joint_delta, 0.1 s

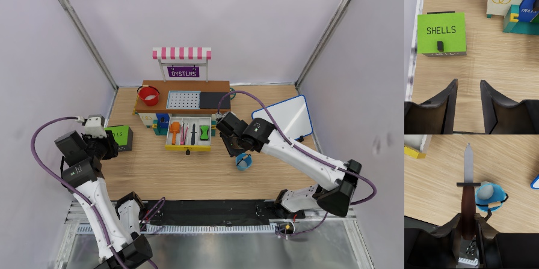R joints 52 81 79 -66 16 24, 204 -102 191, 44 11 -89, 40 -91 8, 19. L joints 33 42 55 -50 23 18, 212 374 239, 83 6 -56, 6 -100 -1, 30. Camera -116 13 863, 51 2 -86, -1 -100 -2

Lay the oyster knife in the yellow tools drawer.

R527562551563569587488 L500500500500500500499
